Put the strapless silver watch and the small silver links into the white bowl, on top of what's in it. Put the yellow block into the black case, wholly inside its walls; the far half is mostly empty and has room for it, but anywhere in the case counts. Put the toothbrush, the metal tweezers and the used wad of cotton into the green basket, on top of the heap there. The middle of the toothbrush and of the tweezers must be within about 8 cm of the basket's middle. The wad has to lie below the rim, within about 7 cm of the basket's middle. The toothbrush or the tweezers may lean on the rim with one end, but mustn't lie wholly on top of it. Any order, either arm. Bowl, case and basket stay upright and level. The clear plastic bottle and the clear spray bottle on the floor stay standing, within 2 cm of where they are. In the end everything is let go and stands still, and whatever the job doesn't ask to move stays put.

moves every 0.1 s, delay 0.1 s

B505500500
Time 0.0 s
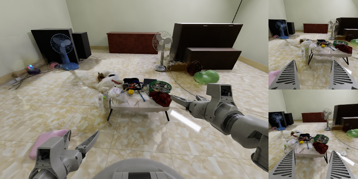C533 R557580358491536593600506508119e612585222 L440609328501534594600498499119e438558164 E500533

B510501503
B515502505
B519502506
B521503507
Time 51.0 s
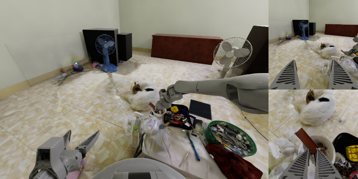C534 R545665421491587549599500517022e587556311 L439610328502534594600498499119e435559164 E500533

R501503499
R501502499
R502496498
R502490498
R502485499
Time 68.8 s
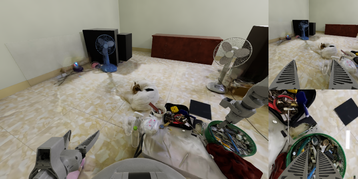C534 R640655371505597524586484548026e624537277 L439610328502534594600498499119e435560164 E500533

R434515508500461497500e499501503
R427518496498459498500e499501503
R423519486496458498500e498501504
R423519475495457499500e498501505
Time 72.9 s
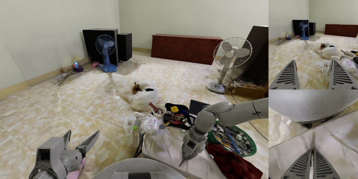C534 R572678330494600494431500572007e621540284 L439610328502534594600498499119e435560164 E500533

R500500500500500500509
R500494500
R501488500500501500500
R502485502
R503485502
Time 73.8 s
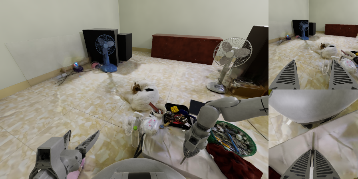C534 R573670331494600494432500573008e623537280 L439610328502534594600498499119e435560164 E500533

R506485503e503491495
R506485504500503500500
R505484506
R504485504501502500500
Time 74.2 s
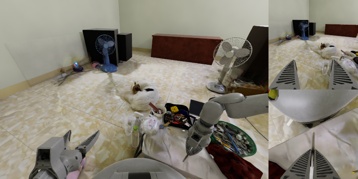C534 R576665332494600494434501575008e624535278 L439610328502534594600498499119e435560164 E500533

R504485502501503500500
R503490502e501492497
R502496503e500493501
R500497506
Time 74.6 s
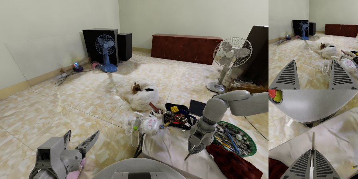C534 R577661331494600494436501577008e625534275 L439610328502534594600498499119e435560164 E500533

R500498504
R500499503
R500499503
R500499503
R499499503
R499499502
R500499502
R500499502
R500499502
R500499502
R500499502
hold
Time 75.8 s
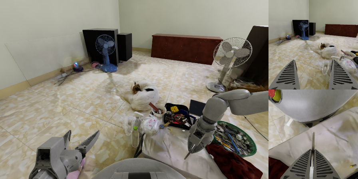C534 R577661332494600495436500577008e625533276 L439610328502534594600498499119e435560164 E500533

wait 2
R501500502500501501500e500500501
R504500510500506501500e499500502
R508500519501513501500e499501503
R515502529502520501500e499502504
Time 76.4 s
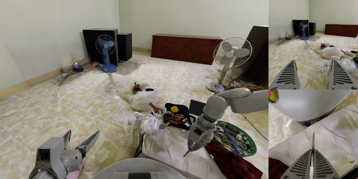C534 R578660336492600496441498581008e624533276 L439610328502534594600498499119e435560164 E500533

R523503536503526501500e498502504
R532502542504531501500e498502505
R541500546504534500500e498503506
R551498547504537500500e497504507
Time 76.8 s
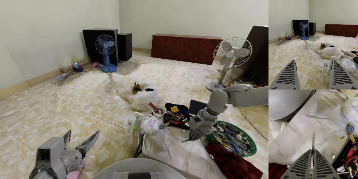C534 R586659352490599505476492597008e624533278 L439610328502534594600498499119e435560164 E500533

R560499542504540499500e497504507
R567498536504542499500e497504507
R570497526503542499500e496504508
R571497516501542499500e496505508
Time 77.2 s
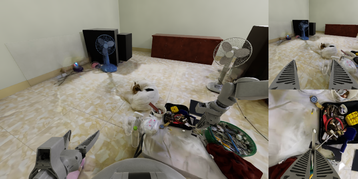C534 R609657371495598517533486593008e622534281 L439610328502534594600498499119e435560164 E500533

R566497506500541499500e496505509
R560499494499539500500e496505507
R551499486497536501500e496505506
R541499482497532501500e496505507
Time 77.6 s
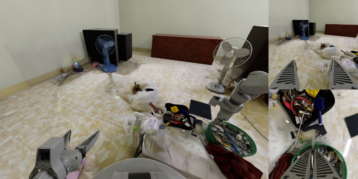C534 R633654374504598518579486560008e621536284 L439610328502534594600498499119e435560164 E500533

R530501478496528502500e497505505
R521501478496523503500e497505505
R514502481496519502500e497504504
R508502484497514502500e498503503
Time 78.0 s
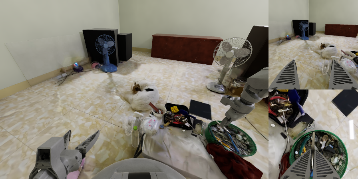C534 R644653368506599513596491527008e620537286 L439610328502534594600498499119e435560164 E500533

R504502489498507501500e499502501
R502503494e500502500
R500503496
R500503496
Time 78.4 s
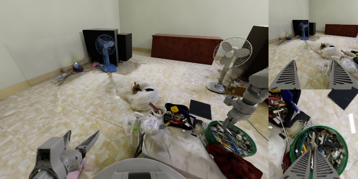C534 R646652365506599510598493518008e619538287 L439610328502534594600498499119e435560164 E500533

R500503497
R499503497
R499503497
R499503498
R499503498
R499503497
R499502498
R499502498
R499502498
R499502498
R499502498
R499508498
R499514498
R500517499
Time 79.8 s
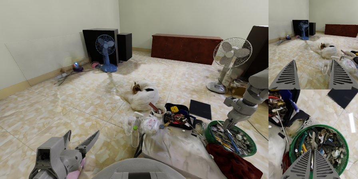C534 R646654365506599510598493517008e619538287 L439610328502534594600498499119e435560164 E500533

R500517499
R500517499
R500515499
R500515499
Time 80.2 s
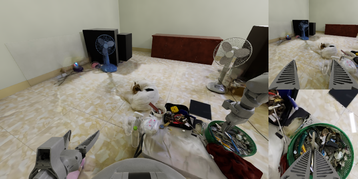C534 R646660364505599510598493517008e618541288 L439610328502534594600498499119e435560164 E500533

R500516500
R500517500
R500517499
R500513499
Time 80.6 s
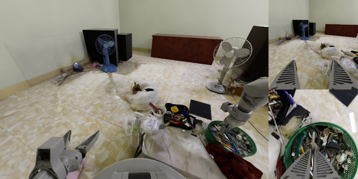C534 R646665365506599510598493517008e617544289 L439610328502534594600498499119e435560164 E500533

R499510499
R499508500
R499505500500500500515
R499503500500500500515
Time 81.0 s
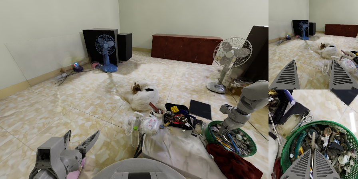C534 R646669364506599510598493517010e616546290 L439610328502534594600498499119e435560164 E500533

R499502500500500500510
hold
hold
hold
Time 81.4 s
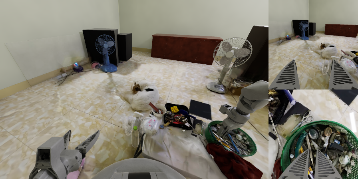C534 R646669365506599510598493517021e616547290 L439610328502534594600498499119e435560164 E500533

hold
R499494500500500500512
R499488500500501501512
R499484501500501501507
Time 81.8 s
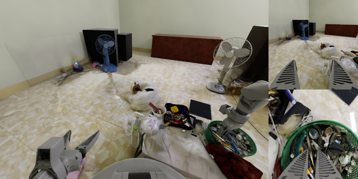C534 R645668364505599509598493517028e616546290 L439610328502534594600498499119e435560164 E500533

R499483501
R499483501
R501487500
R501487500500501499500
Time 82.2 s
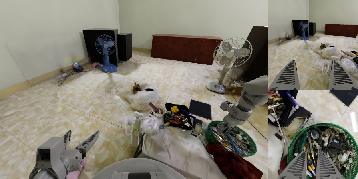C534 R644663365504599510598494516031e617543289 L439610328502534594600498499119e435560164 E500533

R499486500500502499500
R496484502
R494484503500502501500
R494484503
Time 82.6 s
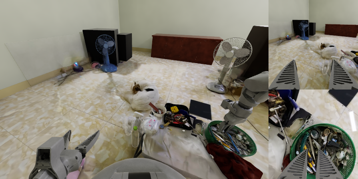C534 R643658365505599509599494514031e618540288 L439610328502534594600498499119e435560164 E500533

R494484503500502501500
R494483503501502501500
R497489502
R499495502
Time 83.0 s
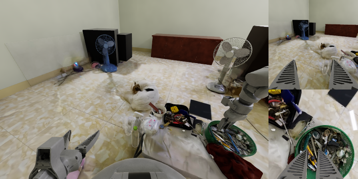C534 R641653365504600509599495512031e618538288 L439610328502534594600498499119e435560164 E500533

R500498501
R500498501
R500498501
R500498501
R500498501
R500498501
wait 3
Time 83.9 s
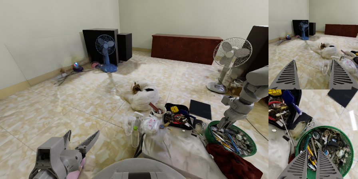C534 R641652366504599509599495512031e618538288 L439610328502534594600498499119e435560164 E500533

R497501502e499500502
R488504510501501500500e496502505
R476509519502502500500e494504510
R465515523503502500500e491507513
R456519525503502501500e489510514
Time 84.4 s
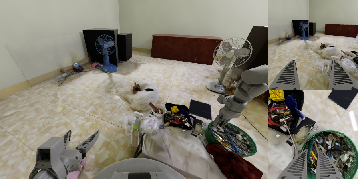C534 R634653371504599512599495509031e616539291 L439610328502534594600498499119e435560164 E500533

R447523523502504501500e486512516
R443525517501505501500e484514517
R441525510499506501500e484515516
R441526502497506502500e483516515
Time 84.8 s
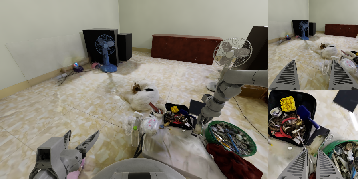C534 R612660381502599516600497501031e611543297 L439610328502534594600498499119e435560164 E500533

R446525496496506502500e483516514
R456521491495505501500e485514510
R466517490495504501500e488512508
R479512492497503500500e493508504
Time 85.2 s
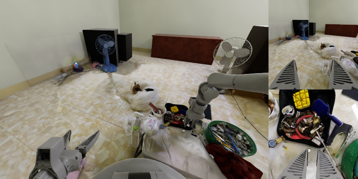C534 R592667380500599510600500493031e605547302 L439610328502534594600498499119e435560164 E500533

R492508495e498504500
R498504497
R500503498
R500503497
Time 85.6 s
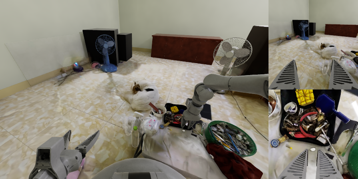C534 R588669379501600509600500491031e604549303 L439610328502534594600498499119e435560164 E500533

R500503497
R500503498
R501503498
R501503498
R501503498
R501503498
R501503498
R501503498
R501502498
hold
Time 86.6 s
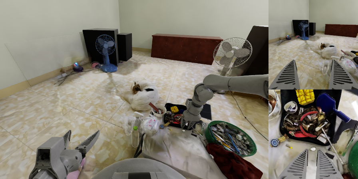C534 R588669379501600509600500491031e604549303 L439610328502534594600498499119e435560164 E500533

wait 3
R500507499
R500513499
R500516499
R501516499
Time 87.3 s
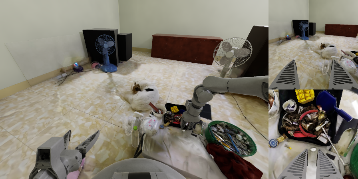C534 R588672378500600509600500491031e603550303 L439610328502534594600498499119e435560164 E500533

R501514499
R501511499
R501509499
R502506499
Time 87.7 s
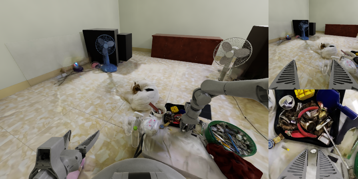C534 R588677378500600509600500491031e602553303 L439610328502534594600498499119e435560164 E500533

R502505499
R502503500500499500496
R501503500
R502502500500500499495
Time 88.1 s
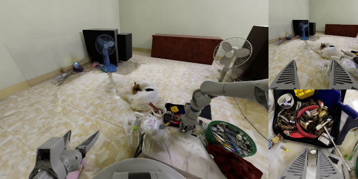C534 R588678378500600509600501491029e601554303 L439610328502534594600498499119e435560164 E500533

R501501499500500499495
R501501499500500500495
R501501499499499500495
R501501499499499500495
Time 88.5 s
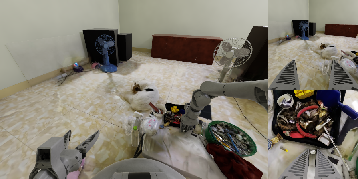C534 R588678379500600509600500491021e601554303 L439610328502534594600498499119e435560164 E500533

R501501498500500500495
R501501498500500500495
R502501499500500499495
R501501499500500499495
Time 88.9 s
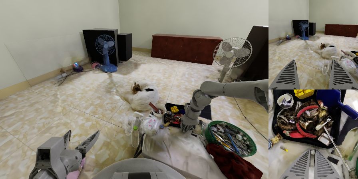C534 R588678378500600509600500491013e601554303 L439610328502534594600498499119e435560164 E500533

R500501499500500500495
R499501499499499500495
R500495499499500500509
R501489499
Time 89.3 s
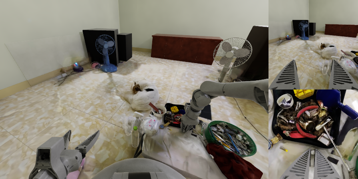C534 R588678378501600509600500491013e601554303 L439610328502534594600498499119e435560164 E500533

R502484500
R502482502
R501486502
R501487502501501500500
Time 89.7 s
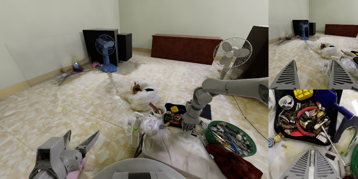C534 R589674377501600508600500491013e603551303 L439610328502534594600498499119e435560164 E500533

R502485501501502501500
R503482503
R504481503501502500500
R503482502501502500500
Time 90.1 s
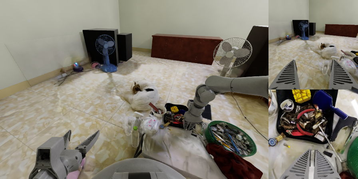C534 R590669377501600508599500488013e606549301 L439610328502534594600498499119e435560164 E500533

R502486503
R504486503501502500500
R505484502501503500500
R506483502501503500500
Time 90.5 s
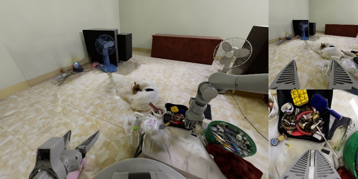C534 R592664376501600508599500485013e608546299 L439610328502534594600498499119e435560164 E500533

R506483503502503500500
R506483502502504501500
R506482502501504501500
R505487503
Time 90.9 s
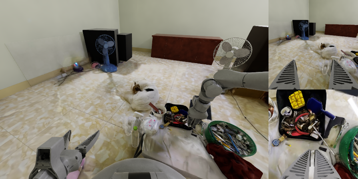C534 R594659375501600509598500481013e611544297 L439610328502534594600498499119e435560164 E500533

R501492504
R500496503
R500497502
R500497503
R500497503
R499497503
R499497503
R499497503
R499497502
R499497502
R499497503
R500497503
R499497503
R514498502501504500500e504500496
R551502499502515501500e511504486
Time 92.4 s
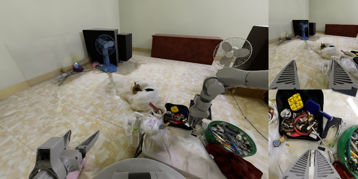C534 R596657375501600509598501479013e612543295 L439610328502534594600498499119e435560164 E500533

R599505490504529502500e518507473
R635507473505538502500e522510464
R647504455505539500500e521509461
R631500446505534499500e517507465
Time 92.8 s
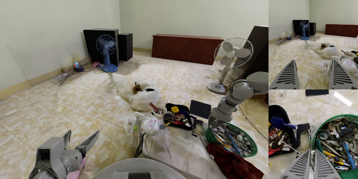C534 R635658370504599514582505443013e618545286 L439610328502534594600498499119e435560164 E500533

R587498456503523499500e511504476
R538499478501510500500e504502490
R507500494
R499501499
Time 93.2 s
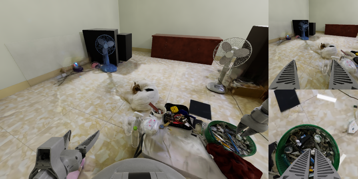C534 R665657358509598517564507423013e622547278 L439610328502534594600498499119e435560164 E500533

hold
hold
R499501499
R499501499
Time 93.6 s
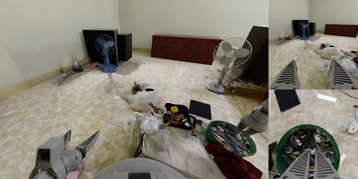C534 R665657358509598517564507423013e622547278 L439610328502534594600498499119e435560164 E500533

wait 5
R500507499
R500513499
R501516499
R502514500
R502514499
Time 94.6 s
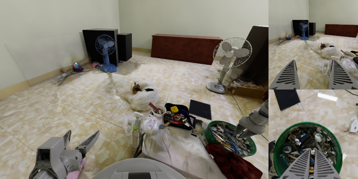C534 R664662358508598517564508424013e621549279 L439610328502534594600498499119e435560164 E500533

R502515499
R502515499
R502512499
R502509499
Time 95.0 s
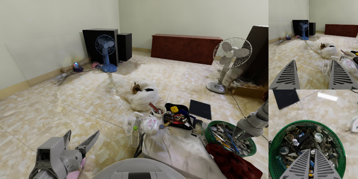C534 R664667358508598517564508424013e620552281 L439610328502534594600498499119e435560164 E500533

R502504500500500499517
R502502500500500499517
R502500500500500499511
R503500500
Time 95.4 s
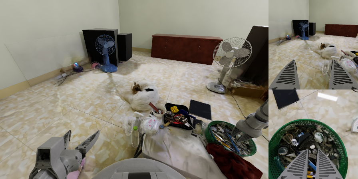C534 R664669358508598517564508424028e619553281 L439610328502534594600498499119e435560164 E500533

R503500500
R503499500
R502499500
R501493501
